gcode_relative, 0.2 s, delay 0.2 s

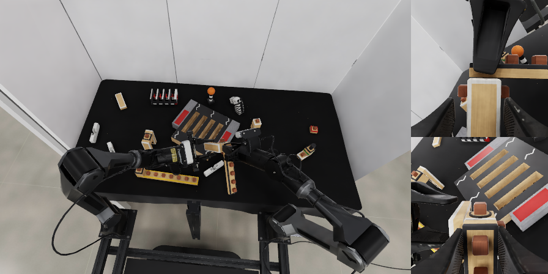R 220 -110 195, 56 58 -59, 46 -81 -36, 31. L 225 -48 180, 29 -95 -8, -78 -18 -60, 44. Camera -158 -24 922, 50 0 -87, 3 -100 2

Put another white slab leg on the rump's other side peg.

T1 G91 G1 X0.0 Y0.0 Z0.0 A0.1 B0.0 C0.0 S0.0
T2 G91 G1 X-1.2 Y28.2 Z0.6 A1.2 B0.9 C2.2 S46.3
